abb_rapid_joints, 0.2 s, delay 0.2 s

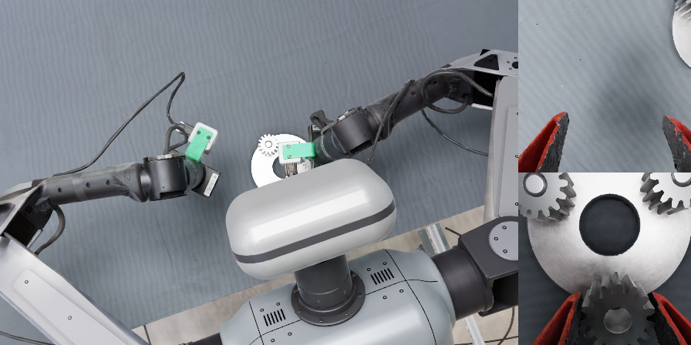R joints 11 143 -43 -38 -83 26, 278 -105 46, 7 25 -97, 96 -27 0, 42. L joints -25 144 -42 30 85 -56, 324 120 112, 17 -19 -97, -72 -70 1, 68. Camera 95 76 1314, 15 -6 -99, -34 -94 0
T_ROB_R: MoveAbsJ [11.3,142.9,-42.7,-37.8,-82.6,26.1], vmax, fine, tool0;
T_ROB_R: g_MoveTo 42.2;
T_ROB_L: MoveAbsJ [-25.1,144.0,-41.5,30.1,84.8,-56.2], vmax, fine, tool0;
T_ROB_L: g_MoveTo 68.3;

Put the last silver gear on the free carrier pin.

T_ROB_R: MoveAbsJ [10.4,142.7,-43.7,-38.1,-81.5,24.7], vmax, fine, tool0;
T_ROB_R: g_MoveTo 0.0;
T_ROB_L: g_MoveTo 69.0;
